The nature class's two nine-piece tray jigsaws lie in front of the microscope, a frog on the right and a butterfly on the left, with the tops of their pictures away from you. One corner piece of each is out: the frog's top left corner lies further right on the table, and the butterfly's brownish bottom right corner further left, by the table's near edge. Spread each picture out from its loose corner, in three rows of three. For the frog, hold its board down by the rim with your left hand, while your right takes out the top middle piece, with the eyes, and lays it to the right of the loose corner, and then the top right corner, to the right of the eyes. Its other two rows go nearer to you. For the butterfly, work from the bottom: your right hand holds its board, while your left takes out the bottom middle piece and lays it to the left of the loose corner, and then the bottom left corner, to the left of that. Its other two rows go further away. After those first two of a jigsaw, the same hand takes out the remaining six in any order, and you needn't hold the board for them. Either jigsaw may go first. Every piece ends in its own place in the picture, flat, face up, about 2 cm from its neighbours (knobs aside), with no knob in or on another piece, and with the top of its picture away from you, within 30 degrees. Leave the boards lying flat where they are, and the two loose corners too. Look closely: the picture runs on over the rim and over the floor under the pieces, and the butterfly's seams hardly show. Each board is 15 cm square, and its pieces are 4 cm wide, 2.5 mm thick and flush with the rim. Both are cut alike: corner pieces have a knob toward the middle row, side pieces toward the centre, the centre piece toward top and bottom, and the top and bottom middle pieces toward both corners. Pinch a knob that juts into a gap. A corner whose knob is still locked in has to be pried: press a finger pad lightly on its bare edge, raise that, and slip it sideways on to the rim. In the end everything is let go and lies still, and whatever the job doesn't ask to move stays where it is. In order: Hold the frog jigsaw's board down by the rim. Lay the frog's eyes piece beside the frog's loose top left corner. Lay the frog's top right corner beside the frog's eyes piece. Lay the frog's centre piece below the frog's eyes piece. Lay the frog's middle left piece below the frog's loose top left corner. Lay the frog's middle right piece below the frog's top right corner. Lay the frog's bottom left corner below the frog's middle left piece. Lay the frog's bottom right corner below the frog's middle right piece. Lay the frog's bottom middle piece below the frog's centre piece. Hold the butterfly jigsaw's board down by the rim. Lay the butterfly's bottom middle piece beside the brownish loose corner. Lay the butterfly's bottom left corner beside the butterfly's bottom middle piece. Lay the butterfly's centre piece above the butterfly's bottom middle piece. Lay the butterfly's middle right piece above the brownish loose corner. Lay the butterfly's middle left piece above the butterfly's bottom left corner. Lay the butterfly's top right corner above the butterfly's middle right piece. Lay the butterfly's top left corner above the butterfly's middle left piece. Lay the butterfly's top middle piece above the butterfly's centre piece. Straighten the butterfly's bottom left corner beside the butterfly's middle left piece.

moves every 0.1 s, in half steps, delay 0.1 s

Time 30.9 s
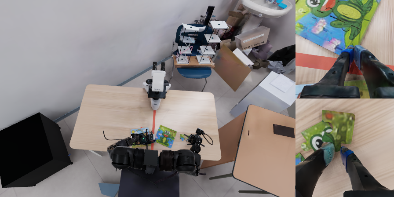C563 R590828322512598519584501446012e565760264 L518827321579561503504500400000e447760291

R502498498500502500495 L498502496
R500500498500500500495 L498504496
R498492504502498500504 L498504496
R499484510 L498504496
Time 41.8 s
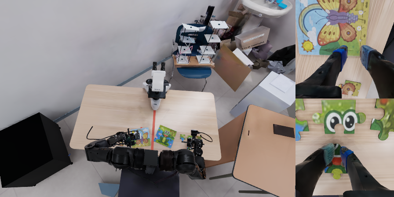C563 R584828317502598520599501488012e571755258 L477813317541591506515499401019e420736287

R508494505
R508494505
R506496504
R504498502
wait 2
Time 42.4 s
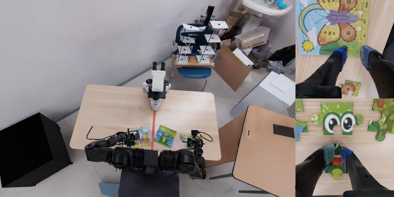C563 R585827318502598521599500489012e572755259 L477813317541591506515499401019e420736287

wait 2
R504500504
R507500508
R504504506
R502508502
R500506498500502500514
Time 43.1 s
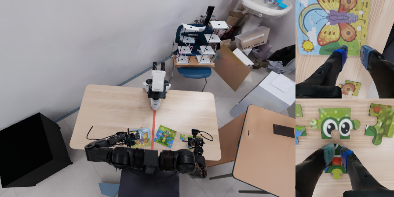C563 R586828319503598521599500489012e572755260 L477813317541591506515499401019e420736287

R498502498500502500509
R496490498
R496478498
R480476502500488500500
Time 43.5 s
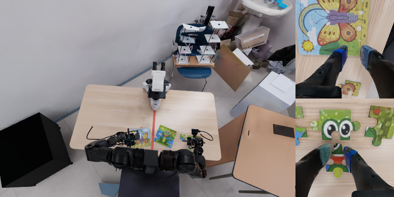C563 R586826320503598521599500489021e572755260 L477813317541591506515499401019e420736287

R462478505500474500500
R431486513498454500500
R411490517498440500500
R390492527498428502500
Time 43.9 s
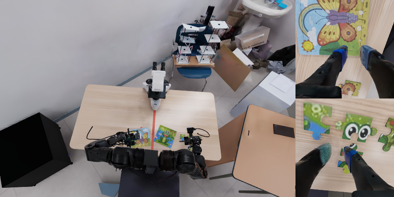C563 R576823321498598521599499513021e573755260 L477813317541591506515499401019e420736287

R382492531500422500500
R374496534500418500500
R368500532500418502500
R370504532500426506500
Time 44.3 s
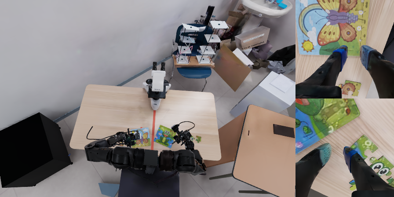C563 R555821327490598516576497565021e572756268 L477813317541591506515499401019e420736287

R384508527498436504500
R407514521498452504500e481502566
R423516516498462506500e486496559
R460518507500480500500
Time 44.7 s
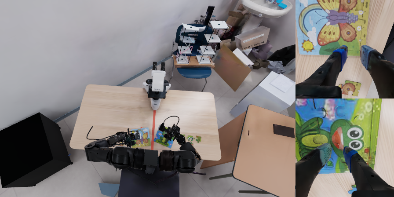C563 R535824332482598509540499591021e568758280 L477813317541591506515499401019e420736287

R478516504
R480512498
R482508499e508490519
R480502502e508490519
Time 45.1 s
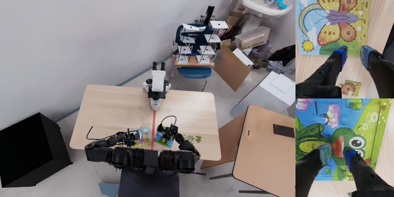C563 R534827332483598509538499592021e568757283 L477813317541591506515499401019e420736287

hold
R504502502
hold
hold
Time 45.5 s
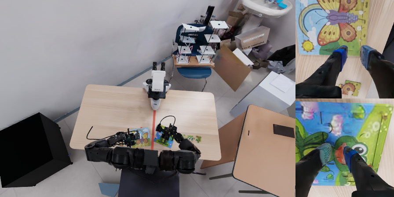C563 R532827332481598509538499593021e569756285 L477813317541591506515499401019e420736287

hold
hold
R502504500
R504506500498498502500
R502508500
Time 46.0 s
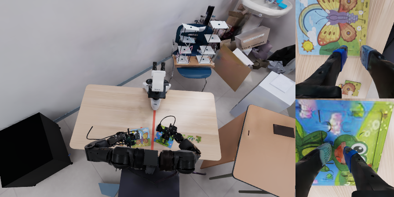C563 R533827333482598509538499592021e569756285 L477813317541591506515499401019e420736287

R500506500
R498504498e509492511
R494500498e509492511
R504502500
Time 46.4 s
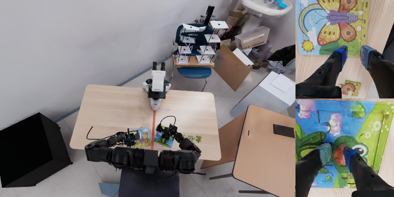C563 R532828333481598508537500593021e569755286 L477813317541591506515499401019e420736287

hold
hold
hold
R502500498500500498494
R502500498500500498494
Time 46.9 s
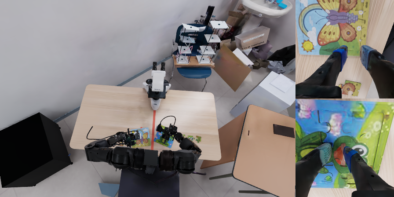C563 R532828333481598508537500593020e569755287 L477813317541591506515499401019e420736287

R500500500502500500489
R500500500500500500491
R500500500500500500493
R498500500500500500495
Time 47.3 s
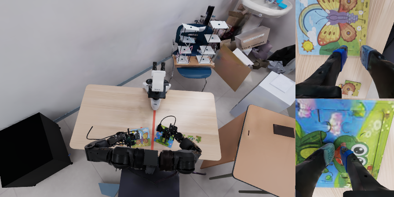C563 R533828333481598509537499593012e570755287 L477813317541591506515499401019e420736287

R498500498500500500495
R494494500500498502504
R490486503502498502500
R492482503
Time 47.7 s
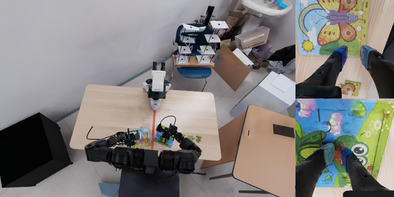C563 R533827333481598509537499593012e570755287 L477813317541591506515499401019e420736287

R494482502
R521482492500496500500e532478502
R545482483500494500500e550468494
R580486472502488498500
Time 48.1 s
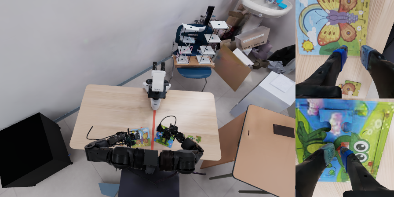C563 R535825331481598508535500594012e574752286 L477813317541591506515499401019e420736287

R593488463502484502500
R614498447498480498500
R622502441498480498500
R614504441498482498500e548436478
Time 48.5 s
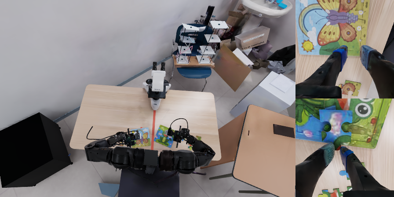C563 R558822323479598508522497598012e587741280 L477813317541591506515499401019e420736287

R610506443496484498500e537442487
R587510461498488498500
R568514477500492498500
R531516488
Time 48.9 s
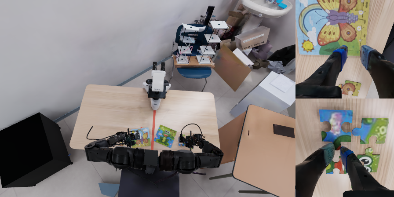C563 R576825313479598503511499599012e593733277 L477813317541591506515499401019e420736287

R514514497
R498510504
R490508505
R480506506
